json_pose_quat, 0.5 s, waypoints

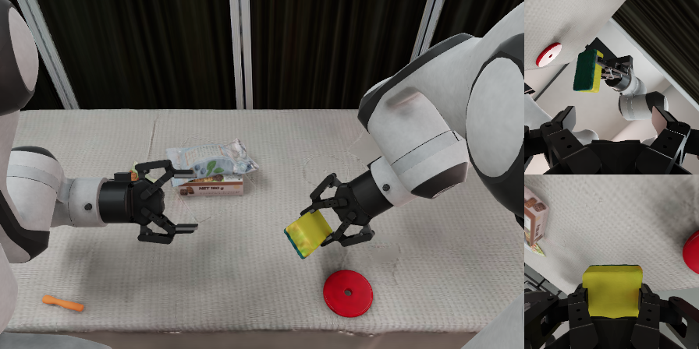R 351 -110 121, -11 70 -70, -69 -57 -46, 47. L 351 112 191, 4 -100 0, 70 3 72, 85. Camera -112 -25 837, 63 2 -77, 3 -100 0
{"right": {"position": [0.351, -0.110, 0.121], "rotation": [0.337, -0.864, 0.322, 0.191], "gripper": 0.047}, "left": {"position": [0.351, 0.112, 0.191], "rotation": [0.661, 0.648, 0.279, -0.254], "gripper": 0.085}}

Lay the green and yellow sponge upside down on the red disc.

{"right": {"position": [0.308, -0.175, 0.104], "rotation": [0.039, -0.927, 0.366, 0.079], "gripper": 0.007}, "left": {"position": [0.350, 0.110, 0.191], "rotation": [0.661, 0.649, 0.277, -0.255]}}
